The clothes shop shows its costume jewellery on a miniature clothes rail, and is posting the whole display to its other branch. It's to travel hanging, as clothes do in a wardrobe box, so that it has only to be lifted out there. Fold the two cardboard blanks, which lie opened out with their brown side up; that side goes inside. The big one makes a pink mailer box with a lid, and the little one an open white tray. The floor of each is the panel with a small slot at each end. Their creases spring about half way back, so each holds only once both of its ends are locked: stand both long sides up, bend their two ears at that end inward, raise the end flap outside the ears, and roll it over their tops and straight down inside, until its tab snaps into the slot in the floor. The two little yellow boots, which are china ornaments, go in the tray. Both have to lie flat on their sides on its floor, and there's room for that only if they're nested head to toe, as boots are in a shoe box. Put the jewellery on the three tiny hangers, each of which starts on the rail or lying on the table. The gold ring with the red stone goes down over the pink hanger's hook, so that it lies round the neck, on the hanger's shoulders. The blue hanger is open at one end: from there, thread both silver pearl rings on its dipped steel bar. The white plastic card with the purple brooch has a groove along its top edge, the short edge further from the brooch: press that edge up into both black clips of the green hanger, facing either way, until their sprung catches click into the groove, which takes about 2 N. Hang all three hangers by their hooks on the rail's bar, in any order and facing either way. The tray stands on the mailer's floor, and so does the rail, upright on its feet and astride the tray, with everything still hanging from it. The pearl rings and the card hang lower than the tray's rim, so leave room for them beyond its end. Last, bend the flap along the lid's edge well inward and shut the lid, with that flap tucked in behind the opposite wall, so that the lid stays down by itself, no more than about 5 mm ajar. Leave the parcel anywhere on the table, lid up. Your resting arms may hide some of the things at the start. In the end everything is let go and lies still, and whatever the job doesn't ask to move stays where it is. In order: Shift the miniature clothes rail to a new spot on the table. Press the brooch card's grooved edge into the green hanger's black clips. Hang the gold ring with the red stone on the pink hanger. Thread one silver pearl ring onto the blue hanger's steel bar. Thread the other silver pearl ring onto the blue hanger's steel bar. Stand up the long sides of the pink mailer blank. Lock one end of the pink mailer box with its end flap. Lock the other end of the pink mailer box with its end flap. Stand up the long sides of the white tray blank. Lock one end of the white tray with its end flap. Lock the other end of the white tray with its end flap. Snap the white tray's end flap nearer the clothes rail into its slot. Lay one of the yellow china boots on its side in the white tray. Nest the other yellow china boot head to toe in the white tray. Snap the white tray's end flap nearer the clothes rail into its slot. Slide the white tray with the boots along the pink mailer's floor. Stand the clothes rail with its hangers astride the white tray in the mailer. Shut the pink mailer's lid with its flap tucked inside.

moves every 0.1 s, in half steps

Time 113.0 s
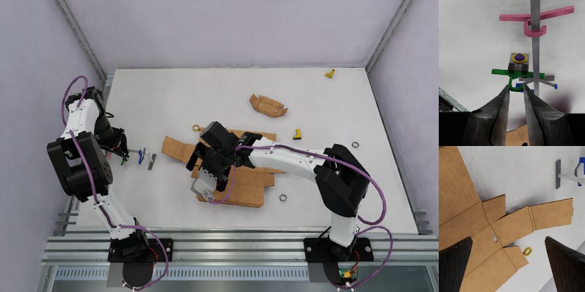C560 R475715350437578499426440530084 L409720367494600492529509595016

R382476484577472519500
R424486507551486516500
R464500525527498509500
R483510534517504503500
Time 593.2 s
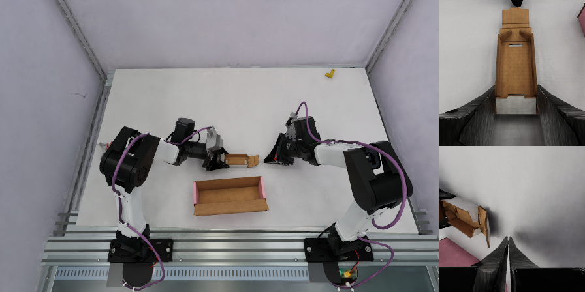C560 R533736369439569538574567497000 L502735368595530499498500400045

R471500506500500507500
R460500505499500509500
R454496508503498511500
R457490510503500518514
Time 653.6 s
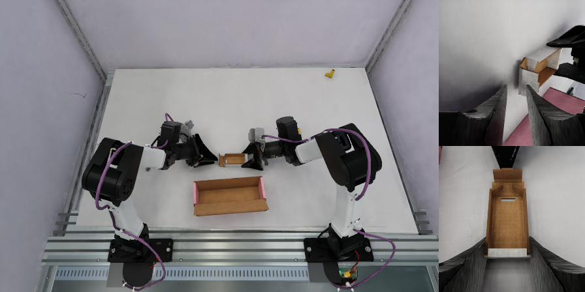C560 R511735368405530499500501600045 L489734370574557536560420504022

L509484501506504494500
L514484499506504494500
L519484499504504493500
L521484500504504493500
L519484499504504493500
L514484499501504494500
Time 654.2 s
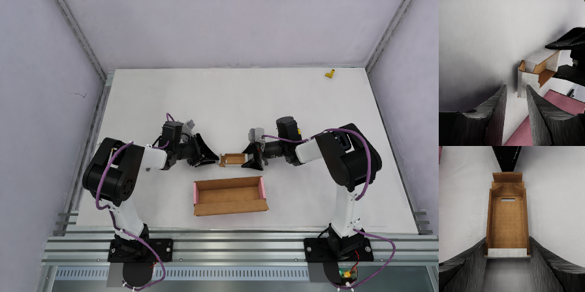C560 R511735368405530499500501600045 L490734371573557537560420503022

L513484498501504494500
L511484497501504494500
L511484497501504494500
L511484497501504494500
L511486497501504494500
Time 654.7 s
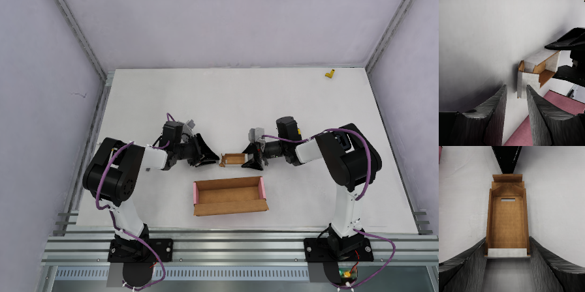C560 R511735368405530499500501600045 L490734371573557537560420503022

L510486499501504494500
L508486498501504494500
L506486501501504494500
L506486501503504495500
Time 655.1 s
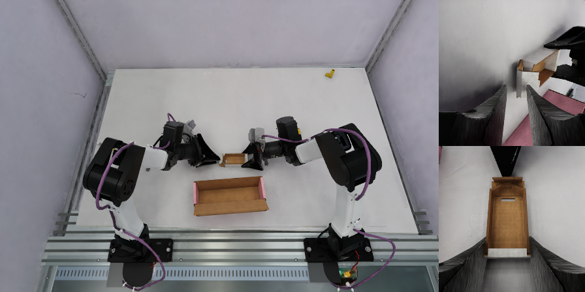C560 R511735368405530499500501600045 L490734371573557537560420503022

L506488501503502495500
L503488502
L502490504
L500492504
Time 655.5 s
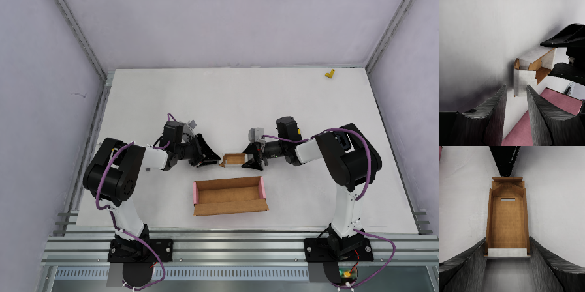C560 R511735368405530499500501600045 L491733370575555536559419502022

L500494504
L500496504
L498496503
L498498503
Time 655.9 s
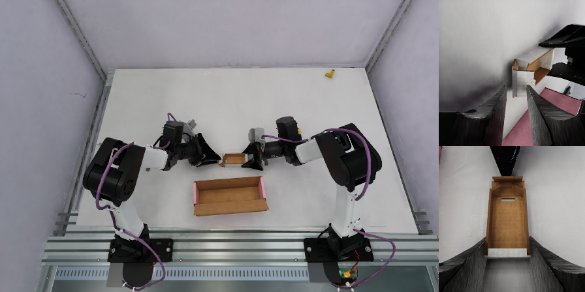C560 R511735368405530499500501600045 L491733370575555536558419502022

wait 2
L504498500
L511498502
L518498501
L521500500
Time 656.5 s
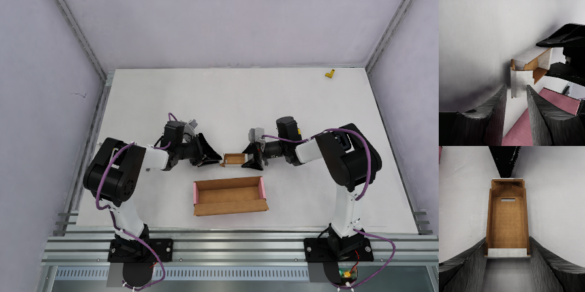C560 R511735368405530499500501600045 L493732370576554536558418501022

L516500505
L510502506
L508502510500496504500
L510502511500496507500
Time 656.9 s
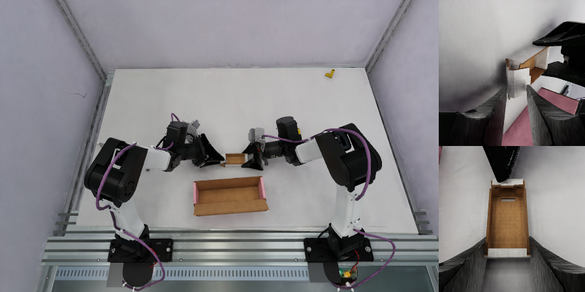C560 R511735368405530499500501600045 L495732369576554535557418501022

L510500511500498507500
L510500511500498507500
L508498510499498509500
L510498511501498510496
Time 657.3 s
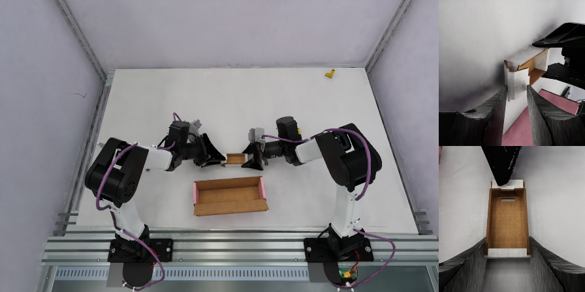C560 R511735368405530499500501600045 L496732370575556535559419502023

L510496511501498510500
L508496510502498508500
L508494510503500506500
L508492510504500505500
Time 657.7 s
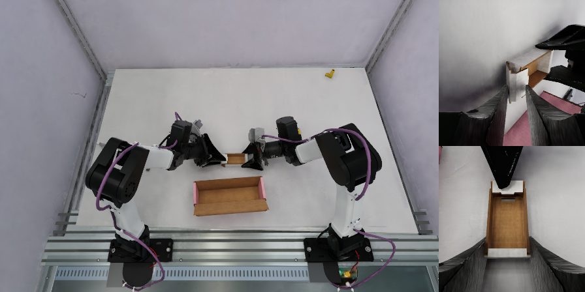C560 R511735368405530499500501600045 L496733370573558536561421503020

L507490508
L507490508
L507490508
L505490507
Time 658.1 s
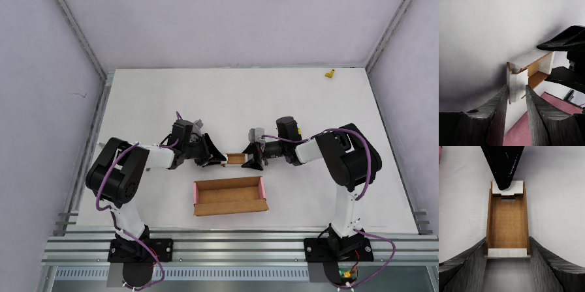C560 R511735368405530499500501600045 L496733370572560535563422504020

L505490507
L505490507
L505490507
L503490506
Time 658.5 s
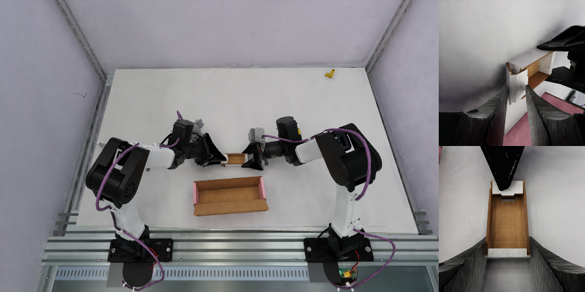C560 R511735368405530500500501600045 L496733370571560536564423503020

L503490506
L503490506
L503490506
L503490506
L503492506
L503492506
L503492506
L502492504
L502492504
L502492504
L502494504
L502494504
L502494504
L502494504
L501494503
L501496503
L501496503
L501496503
L501496503
L501496503
L501496503
L502496501
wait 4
L502498504502500513500
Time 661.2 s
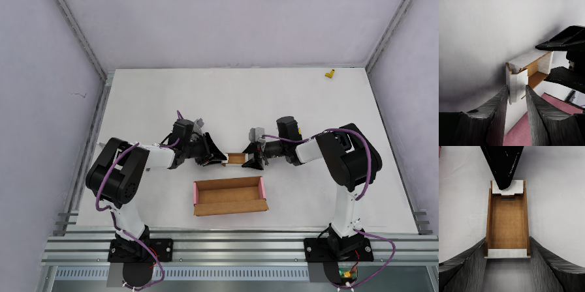C560 R511735369405530500500501600045 L497733370572560536563423502020

L504498505501500526500
L504500505500500535500
L498510499499498541500
R497502494 L487536483490494545500
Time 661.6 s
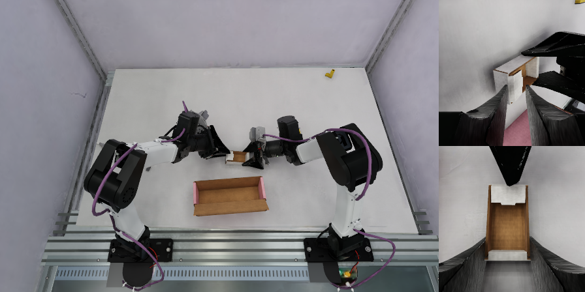C560 R512735370405530501501500600045 L500727374567563539569428496020

R495502493 L483548478488494549500
R495502493 L481550477487494550500
R495502493 L478550478487494555500
R495502493 L478550478488496556500
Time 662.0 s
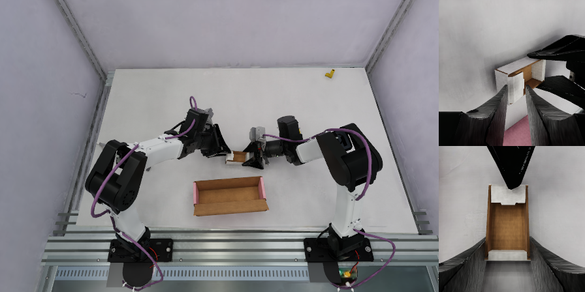C560 R512735370405530501501500600045 L502725375558570542578438495020

R495502493 L476554477487496557500
R495502493 L456582460477494556500
R497502494 L430616445467490557500
R500502496 L420630439463492552500
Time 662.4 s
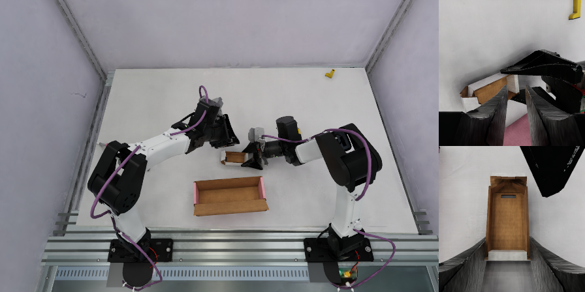C560 R511735369405530500500500600045 L507718379555569548581442490020

L423628441463492548500
L428622441465494544500
L430620441463494543500
L433614440464496542500
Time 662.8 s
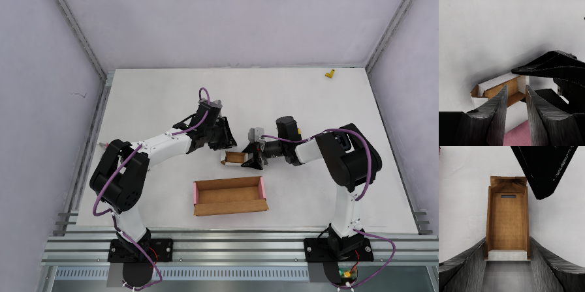C560 R511735369405530500500500600045 L505721379551572547584446493020

L441596442468498535500
L451566448473498526500
L464540458480498518500
L468532463482498515500
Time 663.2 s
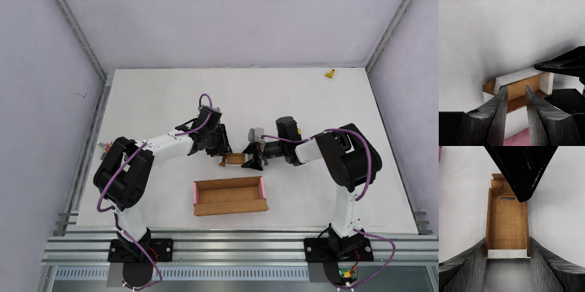C560 R511735368405531500500501600045 L501730375543580542589454497019

L474528466483500513500
L478522473487500511500
L486512480492500507500
L488510484492500507500
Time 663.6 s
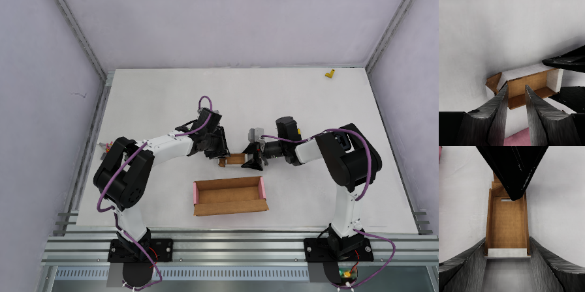C560 R511735368405531499500501600045 L500732373541582539590456499019

L490508485493500505500
L493508489494500503500
L509494505
L519484518508500491500
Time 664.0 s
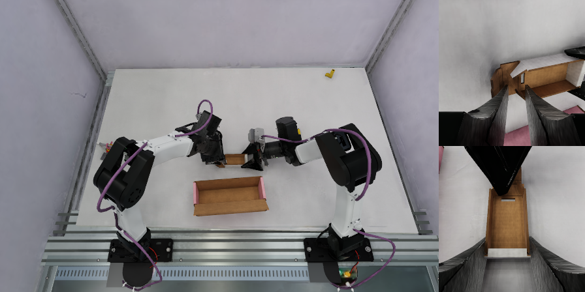C560 R511735368405530499499501600045 L496735369535588533593463502019

L521482519508500491500
L519484518508500491500
L518484520508500491500
L517484519508500491500
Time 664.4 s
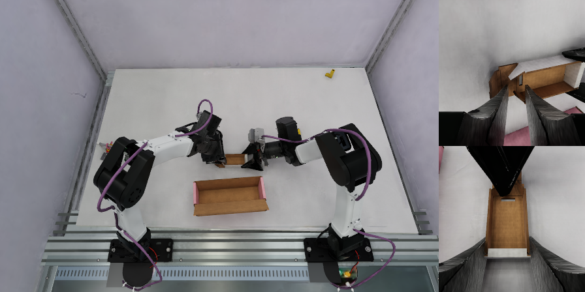C560 R511735368405530499499501600045 L496735369535587534592462502019

L515486514507500492500
L511488509503500495500
L509490505
L502492504
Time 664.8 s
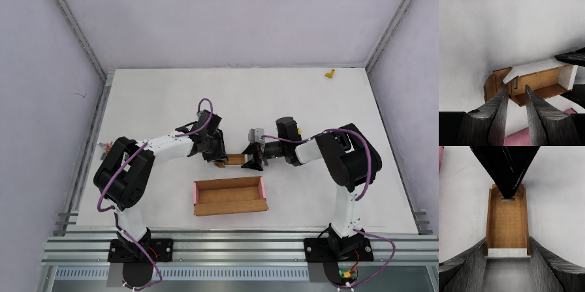C560 R511735368405530499499501600045 L497734371537585536592460500019

L502494504
L502496501
hold
hold
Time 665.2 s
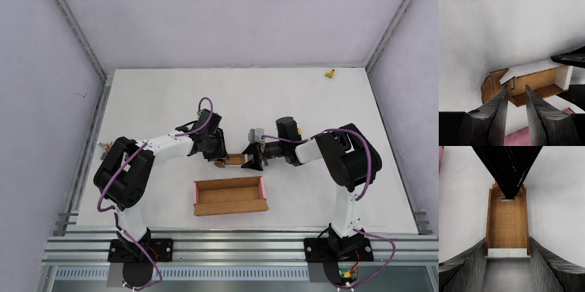C560 R511735368405530499499501600045 L498733371538585537591459500019

hold
hold
L497502498
L497502498
L497502498
L498502496
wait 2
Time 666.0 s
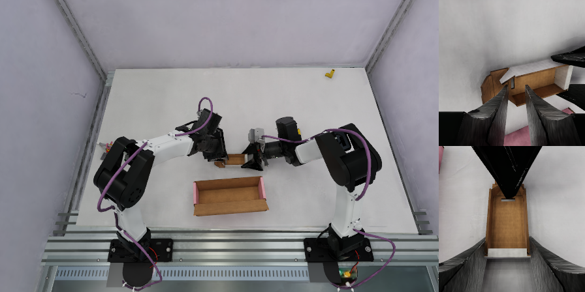C560 R511735368405530499499501600045 L498733371538585536591459501019

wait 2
L500488500
L500474500
L495464501502500497495
L490458501502500492495
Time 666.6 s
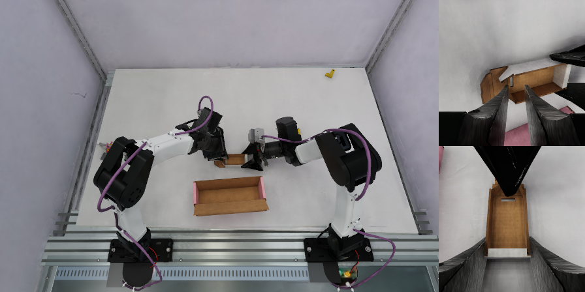C560 R511735368405530499499501600045 L498732371538586535591460501016

L471460497503500479490
L455460497504500465493
L437472498505500456487
L439482497505502452493
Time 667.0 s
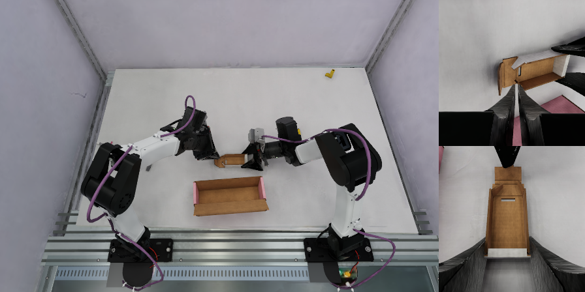C560 R511735368405530499499501600045 L492728370545582535586450505002

L469486498509506461500
L482486499511510462500
L490486501514512464500
L484488500514510464500
